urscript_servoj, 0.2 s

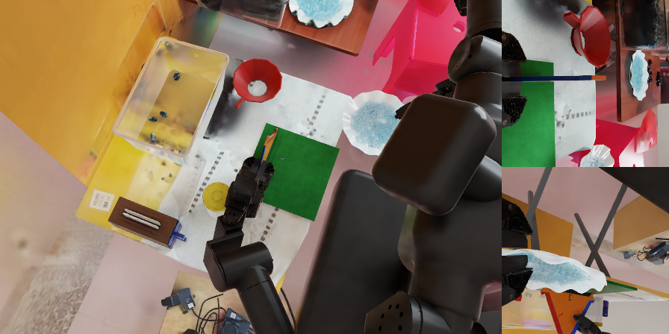R joints 163 -107 -50 -89 28 31 -84, 43 -364 32, 71 59 -37, 25 28 93, 8. L joints -27 31 -55 -94 14 15 -47, 357 -90 94, -3 -87 -50, -100 4 -1, 4. Camera 252 300 1317, 10 -29 -95, -95 -32 0
servoj([2.8367, -1.8743, -0.8761, -1.5568, 0.4869, 0.5359, -1.4575]) # right
rq_move(232) # right
servoj([-0.4696, 0.5323, -0.9584, -1.6479, 0.2424, 0.2604, -0.8134]) # left
rq_move(242) # left

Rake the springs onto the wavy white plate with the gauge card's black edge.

servoj([2.8498, -1.9247, -0.8465, -1.5130, 0.5593, 0.5824, -1.4390]) # right
rq_move(255) # right
rq_move(255) # left
